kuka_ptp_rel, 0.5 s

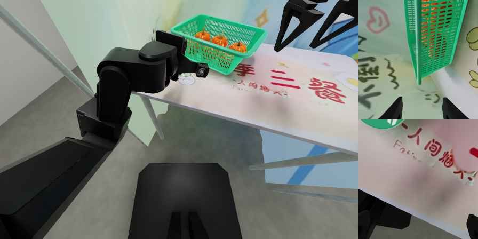R joints 46 130 -58 -112 -123 -43 81, 491 -259 170, 0 1 -100, 17 -98 -1, 99. L joints 43 -12 -31 127 -15 -66 -64, 557 23 126, 92 -35 -19, -15 15 -98, 39. Torso joints 200. Base. Camera 218 28 288, 50 0 -87, -1 -100 0

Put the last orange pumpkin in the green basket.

R: PTP_REL {A1 -0.45, A2 -0.23, A3 0.50, A4 -0.63, A5 0.00, A6 0.01, A7 -0.06}
R: GRIP(100.0)
L: GRIP(40.5)
